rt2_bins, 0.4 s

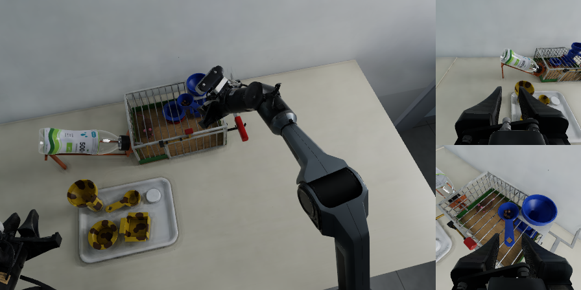R 563 -113 163, 52 48 -70, 68 -74 0, 38. L 303 297 259, 89 -1 -46, -2 -100 -2, 30. Camera 68 -40 864, 46 -10 -88, -21 -98 0

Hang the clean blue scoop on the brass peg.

0 141 136 112 126 127 130 157 128 128 128 128 128 128 177
